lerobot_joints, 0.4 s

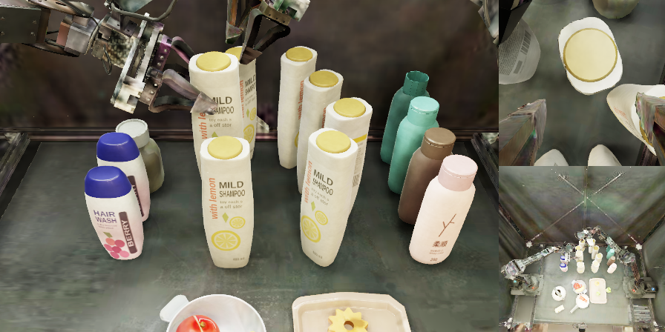R joints -44 35 -52 29 90 -58, 306 14 261, -18 51 -84, 94 34 0, 52. L joints 43 -5 27 -76 39 96, 212 48 246, -1 -90 -43, 100 -3 4, 39. Camera -303 -12 577, 75 2 -66, 1 -100 -1
{"right_j1.pos": -43.8, "right_j2.pos": 34.7, "right_j3.pos": -51.6, "right_j4.pos": 29.3, "right_j5.pos": 89.9, "right_j6.pos": -58.5, "right_grip.pos": 100, "left_j1.pos": 43.0, "left_j2.pos": -5.2, "left_j3.pos": 27.1, "left_j4.pos": -76.4, "left_j5.pos": 39.5, "left_j6.pos": 96.4, "left_grip.pos": 74}

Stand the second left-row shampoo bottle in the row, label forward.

{"right_j1.pos": -44.2, "right_j2.pos": 35.0, "right_j3.pos": -51.7, "right_j4.pos": 30.1, "right_j5.pos": 89.7, "right_j6.pos": -58.5, "right_grip.pos": 99, "left_j1.pos": 41.6, "left_j2.pos": 0.4, "left_j3.pos": 29.9, "left_j4.pos": -87.6, "left_j5.pos": 37.8, "left_j6.pos": 107.1, "left_grip.pos": 0}
